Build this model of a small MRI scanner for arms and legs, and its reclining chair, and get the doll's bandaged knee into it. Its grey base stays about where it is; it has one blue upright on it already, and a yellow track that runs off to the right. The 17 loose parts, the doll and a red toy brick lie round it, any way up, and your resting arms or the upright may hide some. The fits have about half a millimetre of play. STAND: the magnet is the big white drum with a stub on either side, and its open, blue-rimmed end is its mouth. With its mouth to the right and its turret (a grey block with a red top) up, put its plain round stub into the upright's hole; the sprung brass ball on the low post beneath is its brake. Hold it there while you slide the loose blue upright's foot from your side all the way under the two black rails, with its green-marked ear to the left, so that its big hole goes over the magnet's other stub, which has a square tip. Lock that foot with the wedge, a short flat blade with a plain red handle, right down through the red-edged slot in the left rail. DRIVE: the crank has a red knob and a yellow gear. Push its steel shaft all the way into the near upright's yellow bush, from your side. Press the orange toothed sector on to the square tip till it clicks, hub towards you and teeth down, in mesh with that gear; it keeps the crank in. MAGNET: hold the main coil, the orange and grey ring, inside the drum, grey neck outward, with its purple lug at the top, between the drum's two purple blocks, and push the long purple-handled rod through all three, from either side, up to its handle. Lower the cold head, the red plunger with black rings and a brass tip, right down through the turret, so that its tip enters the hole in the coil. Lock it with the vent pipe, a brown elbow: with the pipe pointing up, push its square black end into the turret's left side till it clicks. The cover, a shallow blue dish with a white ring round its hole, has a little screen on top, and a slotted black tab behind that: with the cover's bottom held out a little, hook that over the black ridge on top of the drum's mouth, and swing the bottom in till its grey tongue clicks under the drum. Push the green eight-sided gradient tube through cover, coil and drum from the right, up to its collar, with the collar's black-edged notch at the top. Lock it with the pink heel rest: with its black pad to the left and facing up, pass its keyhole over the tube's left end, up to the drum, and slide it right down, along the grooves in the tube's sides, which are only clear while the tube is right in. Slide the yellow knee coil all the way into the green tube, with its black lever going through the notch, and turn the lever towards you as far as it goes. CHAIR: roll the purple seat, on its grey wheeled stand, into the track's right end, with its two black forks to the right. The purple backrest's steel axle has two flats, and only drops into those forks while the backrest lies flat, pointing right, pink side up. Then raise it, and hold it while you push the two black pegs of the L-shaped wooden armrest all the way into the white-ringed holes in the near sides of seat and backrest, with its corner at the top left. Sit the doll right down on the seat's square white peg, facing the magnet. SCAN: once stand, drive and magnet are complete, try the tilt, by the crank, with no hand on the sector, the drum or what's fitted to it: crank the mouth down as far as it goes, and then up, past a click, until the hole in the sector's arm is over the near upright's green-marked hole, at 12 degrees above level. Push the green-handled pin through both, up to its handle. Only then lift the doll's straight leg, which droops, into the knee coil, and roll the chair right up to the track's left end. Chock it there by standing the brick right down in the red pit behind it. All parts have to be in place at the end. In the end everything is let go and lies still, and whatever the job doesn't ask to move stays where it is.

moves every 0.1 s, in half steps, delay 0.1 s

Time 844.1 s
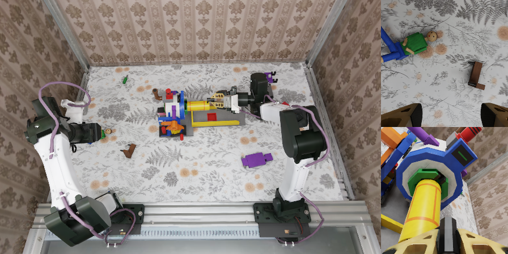C561 R514698391402514513499428570014 L406685349509588547599489501048

R495502502
R496502503
hold
hold
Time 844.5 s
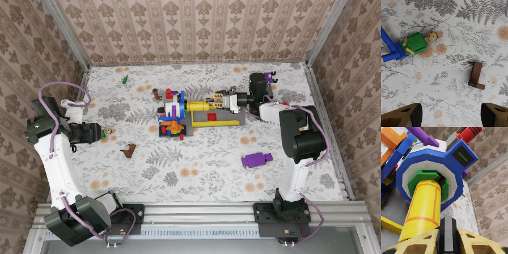C561 R513698391402514513499429570014 L406685349509588547599489501048

hold
hold
hold
R502504501
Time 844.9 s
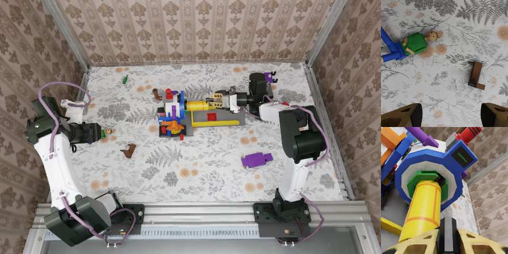C561 R513698391402514513499429570014 L406685349509588547599489501048

R502504501
R502504501
R502504501
R502504501
R502504501
R494504499
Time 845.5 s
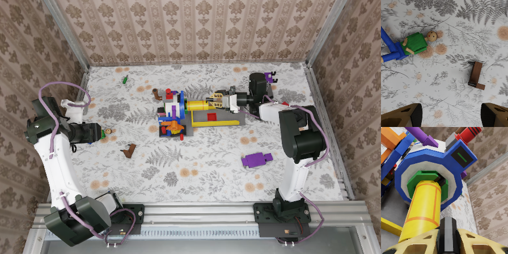C561 R513698391402514513499428570014 L406685349509588547599489501048

R487502500
R480502500
R478502500
R478502500
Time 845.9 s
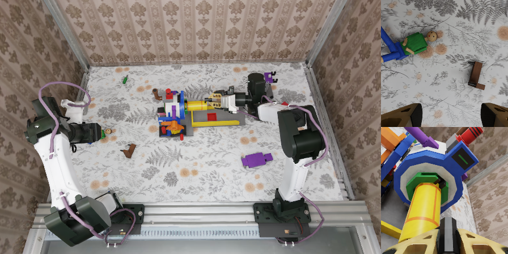C561 R510698391402513512499428569014 L406685349509588547599489501048

R477500502
R477500502
R479500503
R485500504
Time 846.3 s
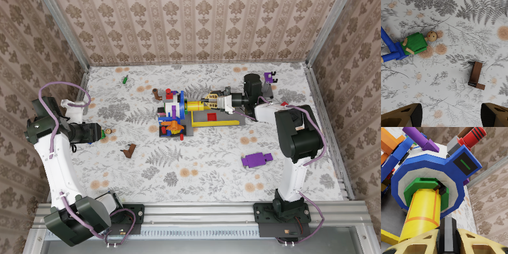C561 R507698391402513512499428569014 L406685349509588547599489501048

R487500505
R485500504
R483500503
R481500502
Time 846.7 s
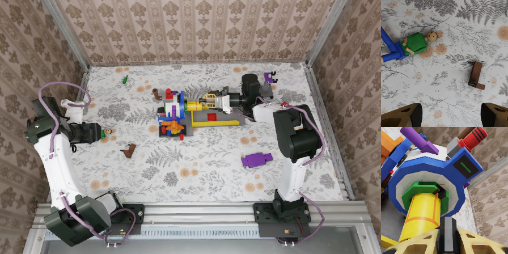C561 R505698391402513512499428569014 L406685349509588547599489501048

R488500503
R491500505
R496500505
R496500505
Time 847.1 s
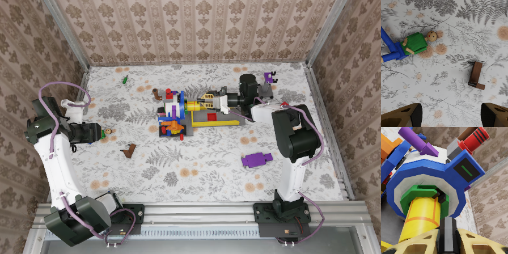C561 R504698391402513512499428569014 L406685349509588547599489501048

R496500503
R496500503
R496500503
hold
hold
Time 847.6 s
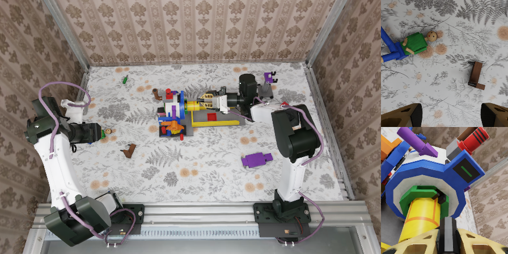C561 R503698391402513512499428569014 L406685349509588547599489501048

hold
hold
R494500499
R487500500
R482500500
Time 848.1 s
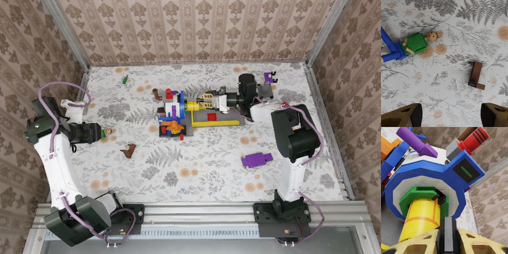C561 R503698391402514512499428570014 L406685349509588547599489501048

R479500501
R480502500
R480502500
R482502500
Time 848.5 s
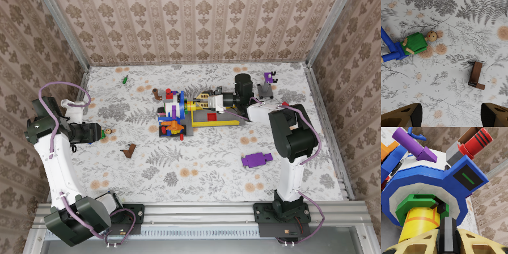C561 R499698391402514512498429570014 L406685349509588547599489501048

R482502500
R488502501
R490502502
R488502501
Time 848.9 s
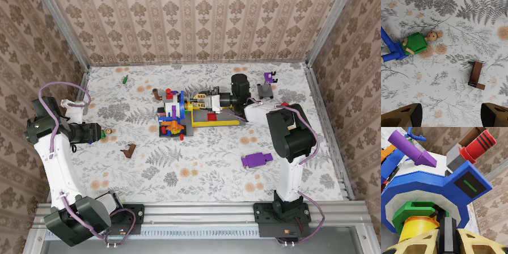C561 R496698390402514512498429570014 L406685349509588547599489501048

R487502500
R484502501
R490502502
R495502502
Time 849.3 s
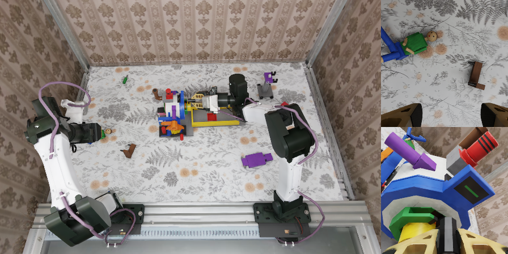C561 R494698390402514512498429571014 L406685349509588547599489501048

hold
hold
R495502502
R490502502
R487502500
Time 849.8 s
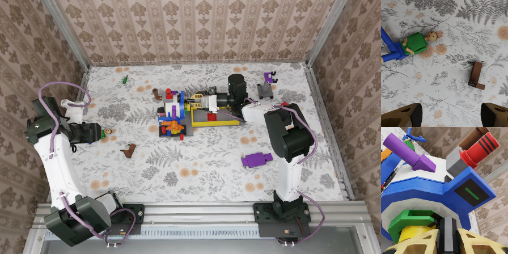C561 R493698390402514512498429570014 L406685349509588547599489501048

R487502500
R487502500
R486502502504502502490
R490502502
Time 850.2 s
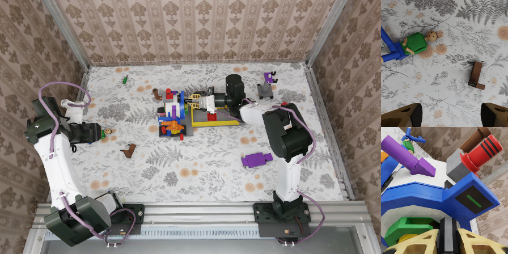C561 R491698390402514512498429570014 L406685349509588547599489501048

R495502502
R495502502
R495502502
R497502501
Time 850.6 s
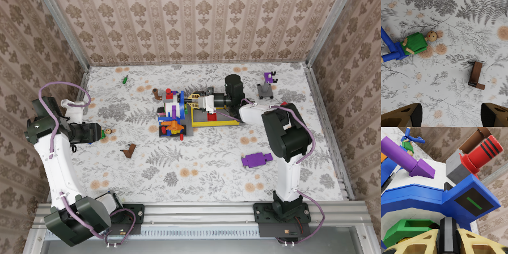C561 R491698390402514512499429570014 L406685349509588547599489501048

R497502501
R497502501
R497502501
R497502501
R497502501
R497502501
R497502501
R497502501
R496502500506502501490
R496502500509502500490
R496502498511502501490
R496502498513502500490
R496502498515502501490
R497502496515502501490
R497502496518502500490
R497502496520502500490
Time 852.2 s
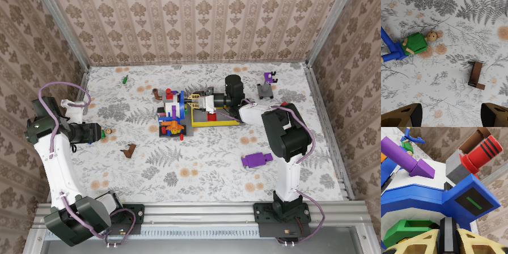C561 R491698390402513512499429570014 L406685349509588547599489501048

R497502496520502500490
R497502496520502500490
R497502496518502500490
R497502496518502500490
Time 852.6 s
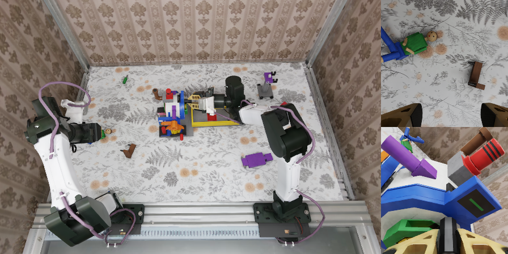C561 R491698390402512513499426567014 L406685349509588547599489501048

R497502496518502500490
R497502496521504499490
R497502496521504499490
R497502496522504500490
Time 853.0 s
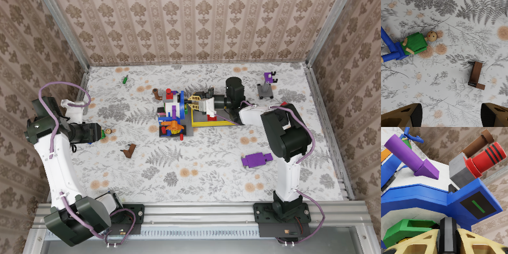C561 R491698389401511513500423563014 L406685349509588547599489501048

R498502495522504500490
R496502494525504499490
R498502495525504499490
R495502496523504498490
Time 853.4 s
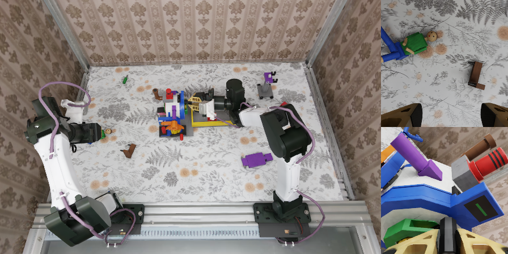C561 R491698389401510514500419558014 L406685349509588547599489501048

R497502496523504498490
R498502495523504498490
R498502495525504499490
R498502495525504499490
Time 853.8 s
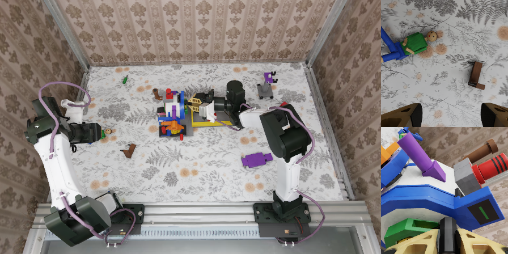C561 R491698388401508514500415552014 L406685349509588547599489501048

R500504496525504499490
R500504496522504500490
R500504496522504500490
R500504496522504500490
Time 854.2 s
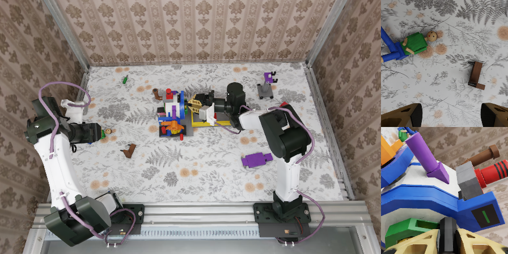C561 R491698387401507515501411545014 L406685349509588547599489501048

R499504497522504500490
R499504497522504500490
R499504497522504500490
R499504497522506500490
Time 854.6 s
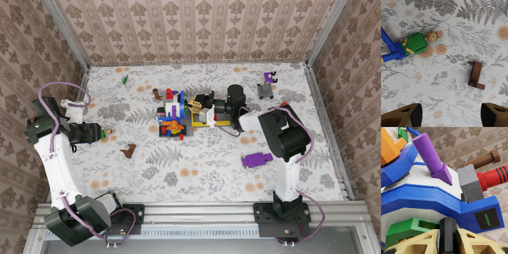C561 R491699386401505516501408539014 L406685349509588547599489501048

R499504497522506500490
R499504497522506500490
R499504497522504500490
R499504497522504500490
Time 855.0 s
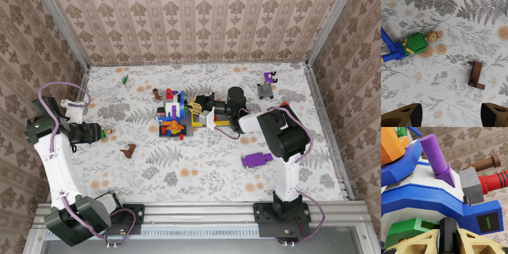C561 R491699385401504516502405532014 L406685349509588547599489501048

R499504497522504500490
R499504497522506500490
R499504497522506500490
R499504497522506500490
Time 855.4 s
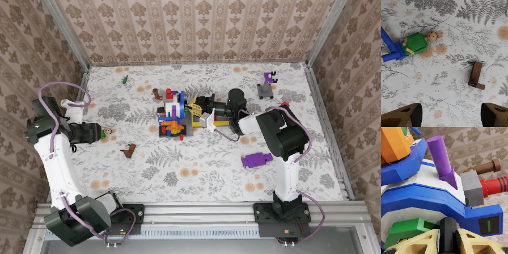C561 R491699385401502517502403524014 L406685349509588547599489501048

R498502499519504498490
R500502500514504498490
R499500502510504498490
R499500502509504500490
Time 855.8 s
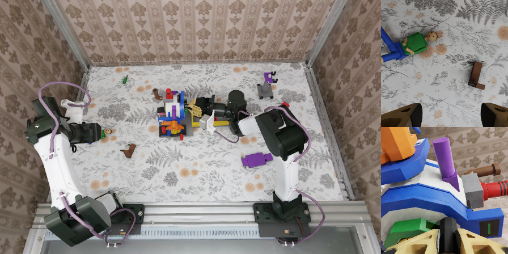C561 R491700384401501517502402520014 L406685349509588547599489501048

R499500502507504499490
R499502502512506499490
R498502499516506499490
R498504499520506500490
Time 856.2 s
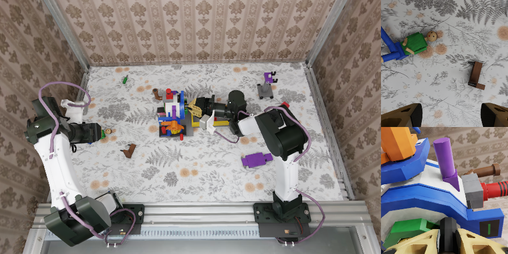C561 R491700384401501517503402518014 L406685349509588547599489501048

R498504499521506499490
R498504499521506499490
R498504499521506499490
R498504499521506499490
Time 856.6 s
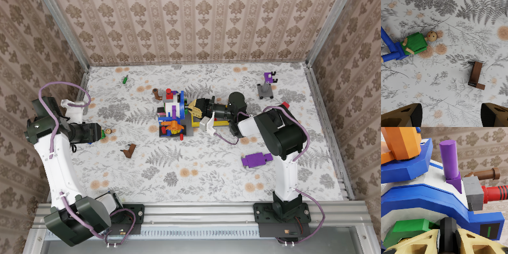C561 R491700384401499517503401512014 L406685349509588547599489501048

R498504499520506500490
R498502499518506500490
R498502499516506499490
R497502501516506499490
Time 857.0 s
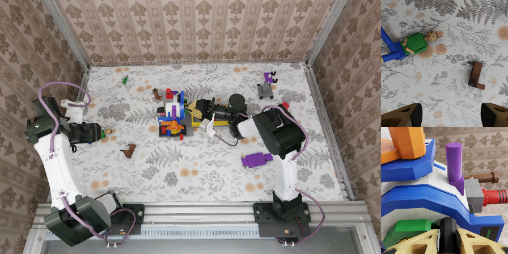C561 R491701383401498517503400505014 L406685349509588547599489501048

R499502502513506500490
R499502502513506500490
R499502502513506500490
R497502501513506500490
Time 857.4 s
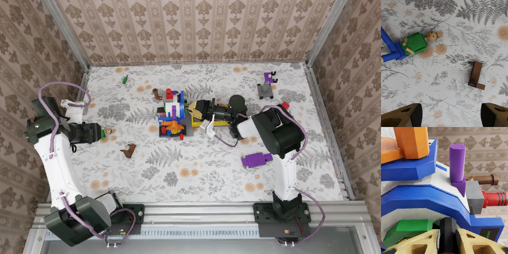C561 R491701383401497517504400501014 L406685349509588547599489501048

R497502501513506500490
R497502501513506500490
R499502502513506500490
R499502502513506500490
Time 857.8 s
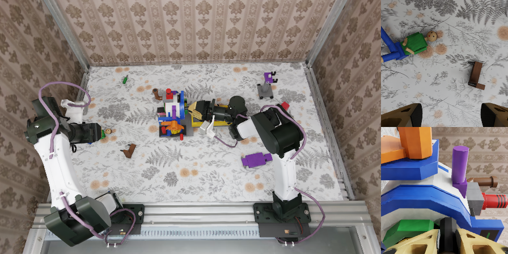C561 R491701382402496517504400497014 L406685349509588547599489501048

R499502502512506499490
R497502501512506499490
R497500501512506499490
R499502502513506500490
